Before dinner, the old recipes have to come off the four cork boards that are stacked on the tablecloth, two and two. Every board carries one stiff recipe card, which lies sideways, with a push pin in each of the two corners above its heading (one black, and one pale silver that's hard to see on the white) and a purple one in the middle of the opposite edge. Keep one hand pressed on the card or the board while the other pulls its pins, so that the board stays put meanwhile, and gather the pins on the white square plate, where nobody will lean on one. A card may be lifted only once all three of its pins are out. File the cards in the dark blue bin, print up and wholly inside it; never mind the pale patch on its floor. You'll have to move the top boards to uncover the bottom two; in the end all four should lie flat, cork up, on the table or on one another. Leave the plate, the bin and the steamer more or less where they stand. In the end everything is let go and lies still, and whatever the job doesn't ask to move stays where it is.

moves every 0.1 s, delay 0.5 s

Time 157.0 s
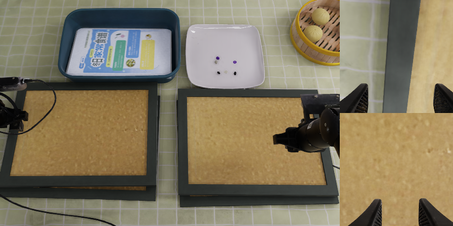C566 R573687314499598519600500501029 L393704331498600506600502506053

R503502497
R503502498
R502502499
R502502499
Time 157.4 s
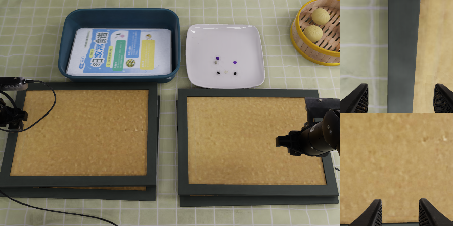C566 R574687311500599517600501496029 L393705332499600505600501500053

R502502499
R501502499
hold
hold
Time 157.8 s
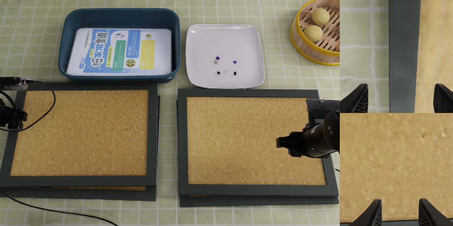C566 R574687311500599517600501495029 L393705332499600505600501500053

hold
hold
L501503500
L501507500
